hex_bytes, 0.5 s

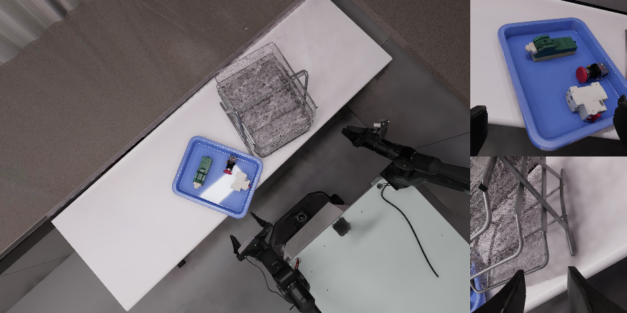R 425 1139 269, -73 41 55, 65 65 39, 32. L 29 1086 -86, -53 57 63, 67 -17 72, 100. Camera 1288, 0 99 14, 100 0 0

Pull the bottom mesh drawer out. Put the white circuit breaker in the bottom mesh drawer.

57E7789DA7136FAFDDAFC632A48B3287C353645000
